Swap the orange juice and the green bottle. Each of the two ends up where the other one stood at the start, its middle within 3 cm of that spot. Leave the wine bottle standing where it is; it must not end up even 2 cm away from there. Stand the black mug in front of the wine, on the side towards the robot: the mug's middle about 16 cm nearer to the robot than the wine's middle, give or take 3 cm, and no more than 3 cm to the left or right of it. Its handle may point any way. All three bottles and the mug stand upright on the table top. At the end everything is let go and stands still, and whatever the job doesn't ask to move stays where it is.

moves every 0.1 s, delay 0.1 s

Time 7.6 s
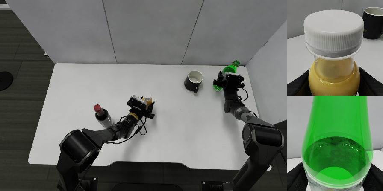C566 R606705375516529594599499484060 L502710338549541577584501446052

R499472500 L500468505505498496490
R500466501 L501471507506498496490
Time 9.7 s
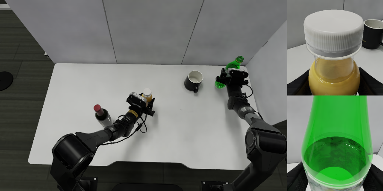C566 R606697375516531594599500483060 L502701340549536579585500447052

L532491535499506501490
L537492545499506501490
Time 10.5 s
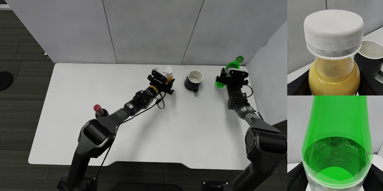C566 R606697375516531594599500483060 L528699366559536572577501437052

L501532510
L497526506
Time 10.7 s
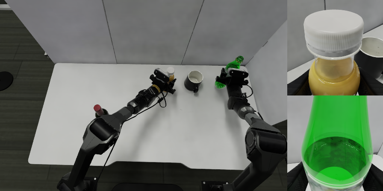C566 R606697375516531594599500483060 L530705369559538572577500437052

L497518505
L497508505
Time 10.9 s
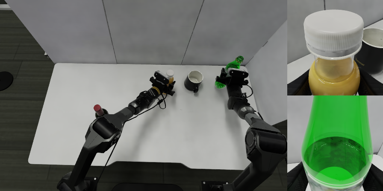C566 R606697375516531594599500483060 L531709369558539571577500437052

L496507504
L495508504500499501540
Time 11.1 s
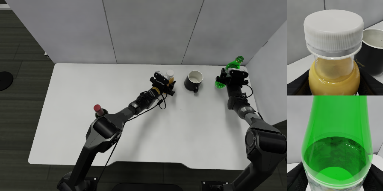C566 R606697375516531594599500483060 L531710369559537572577500437052

L495508503499499501540
L495509503499499501540
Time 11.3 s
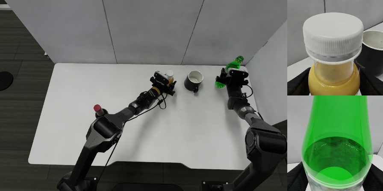C566 R606697375516531594599500483060 L531709369559535572577500437069

L494514501497499503522
L493515501496499503507
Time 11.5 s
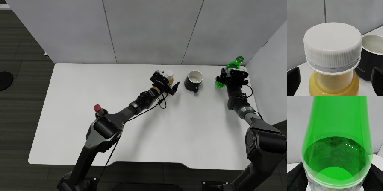C566 R606697375516531594599500483060 L531707370560533573577500437096

L493517500495499504500
L493517500495499504500
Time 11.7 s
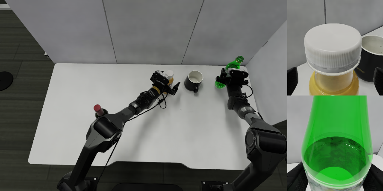C566 R606697375516531594599500483060 L531707370560533573577500437100

L494516500496499503500
L496513500497500502500
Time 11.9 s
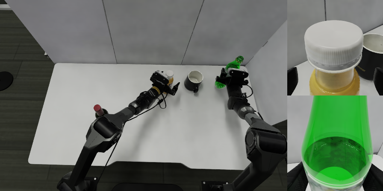C566 R606697375516531594599500483060 L531708370559535573577500437100

L497510500
L499508499
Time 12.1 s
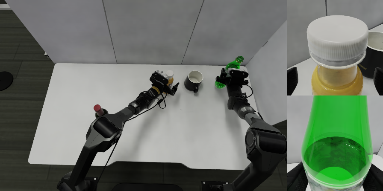C566 R606697375516531594599500483060 L530709370559536573578500437100

L500505499
L500503499
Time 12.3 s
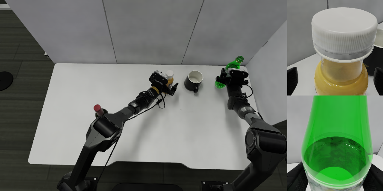C566 R606697375516531594599500483060 L530710370558537572578500437100

hold
hold
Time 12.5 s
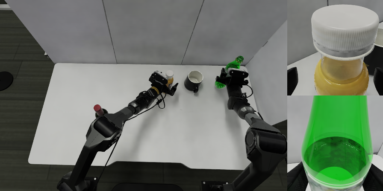C566 R606697375516531594599500483060 L530711370558537572578500437100

hold
R496500491 L496496493
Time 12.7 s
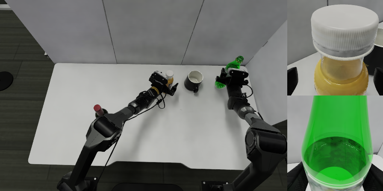C566 R606697375516531594599500483060 L530711370558537572578500437100

R492500483500499500490 L490492487
R482500467500496500490 L481480475500500500500
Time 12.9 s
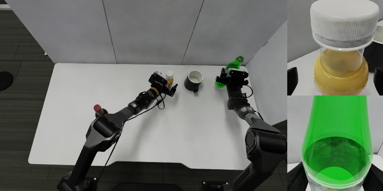C566 R606696374516531594599500483060 L528713369558539572578500437100

R472499455500494500490 L475466467501500500500
R461498448500492500490 L468458456499500501500
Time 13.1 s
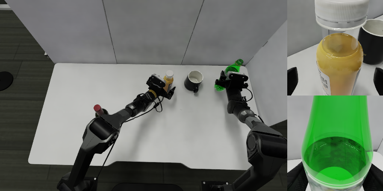C566 R604696369515530594599500484060 L525711364558541571578500437100

R453497446500490499490 L463455449497500502500
R445496449500488499490 L459457445495500504500
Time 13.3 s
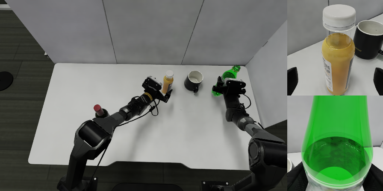C566 R597695360511530595599500489060 L519704356557543570578500437100

R441497453500486499490 L457462443493500505500
R437497460499484500490 L455466442493499505500
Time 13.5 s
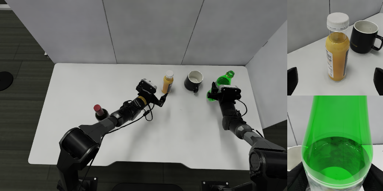C566 R587694352504530595600500496060 L512697347556546569578500437100

R435498465499484500490 L453468442493498505500
R432499472499483499490 L451468443495498504500
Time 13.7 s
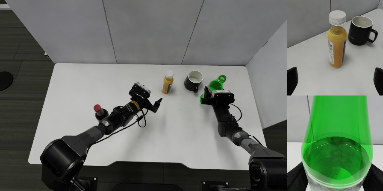C566 R576692347495529596600500505060 L504691338554550567578500437100

R429500477499482499490 L450468444496498503500
R430501483498483499490 L450469446497497501500
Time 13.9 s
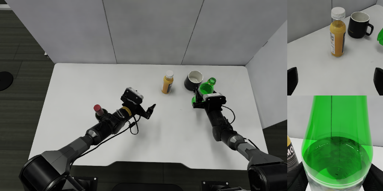C566 R564691344485528595599500516060 L495685328553553566578500438100

R430502486498483499490 L449469446498496501500
R430503490498483499490 L445471449500494500500
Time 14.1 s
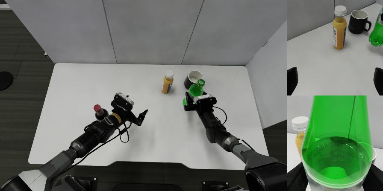C566 R552690341475528593597500526060 L486679320552554566579499439100

R429505493498484498490 L442473451502492500500
R427510494498484498490 L436475458503487499500
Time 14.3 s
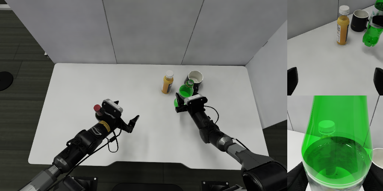C566 R540688341466527590593500536060 L477674311549554569581500442100

R427513493497484498490 L432477464503483498500
R428517493497484498490 L427477476504477499500
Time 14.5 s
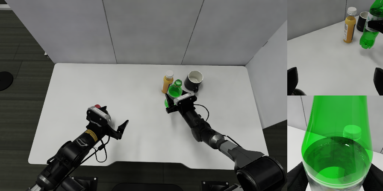C566 R527689341457527586590500544060 L466669305544551574586500448100

R428520492497485498490 L425477483504473499500
R439524492498487498490 L426476490503470500500
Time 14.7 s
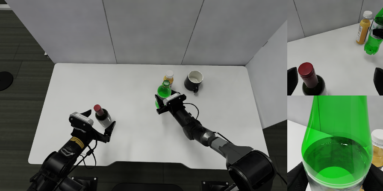C566 R518690341452527583587500550060 L456666302537549579590500457100

R449527492498489497490 L427474494503468500500
R469533494498493498490 L442477497502474500500
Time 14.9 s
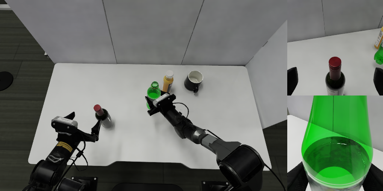C566 R504693340444528578581500558060 L440661301518547586598501479100

R485535497498497498490 L455480498502479500500
R495530499 L477487499501489500500
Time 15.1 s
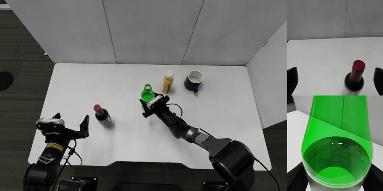C566 R499697339441529576579500561060 L432658301506546588600501492100

R498525499 L491491499501496500500
R500518499 L498495499
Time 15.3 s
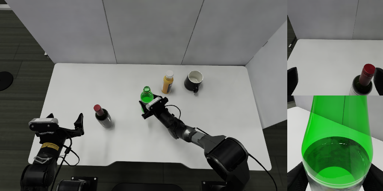C566 R498703339441530575579500562060 L426656301498546589600501501100

R501513499 L499496500
R501510498500500500540 L501496500
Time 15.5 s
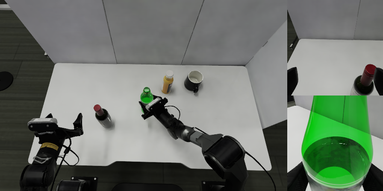C566 R498705339441530575579500562060 L426656301497546589600502502100

R501510497499500499540 L501496500
R502511497498500498534 L501497500
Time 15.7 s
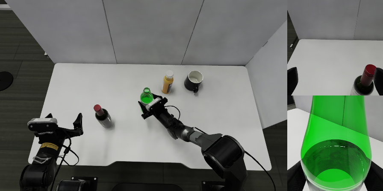C566 R498702340440526576579500562076 L426655301497546589600502502100

R504522495494500495514 L501498500
R505527494493500494500
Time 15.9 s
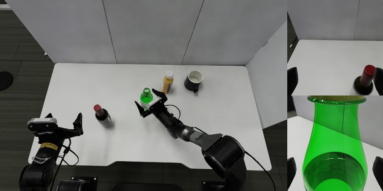C566 R497700341440522577579500562099 L426655301498545589600502502100

R505527493493500494500
R505526494493500494500
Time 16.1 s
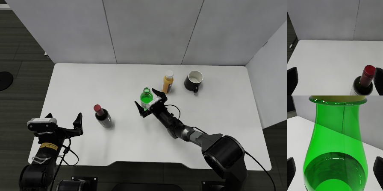C566 R497700341440522577579500562100 L426655301498545589600502502100

R504523494494500495500
R503518496496500496500
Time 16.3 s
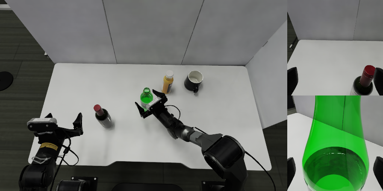C566 R498702340440525576579500562100 L426655301498545589600502502100

R502510498
R501504499
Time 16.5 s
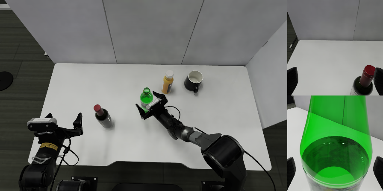C566 R498705339441529575579500562100 L426655301498545589600502502100

hold
hold
